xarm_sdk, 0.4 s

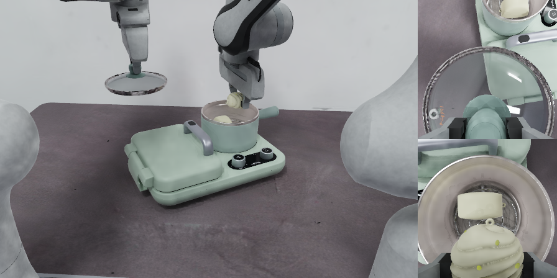R 548 -72 171, 0 0 -100, 91 41 0, 53. L 509 191 271, 0 0 -100, -93 -37 0, 33. Camera -335 -46 536, 87 6 -48, 6 -100 0
right.set_servo_cartesian([548.4, -71.9, 171.1, 180.0, 0.2, 114.4])
right.set_gripper_position(573)
left.set_servo_cartesian([508.8, 190.5, 270.9, 179.9, 0.3, -68.3])
left.set_gripper_position(357)

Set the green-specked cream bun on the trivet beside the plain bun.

right.set_servo_cartesian([546.9, -73.1, 169.1, 179.9, 0.5, 114.4])
right.set_gripper_position(593)
left.set_servo_cartesian([508.7, 190.6, 270.9, 179.9, 0.4, -68.3])
left.set_gripper_position(148)
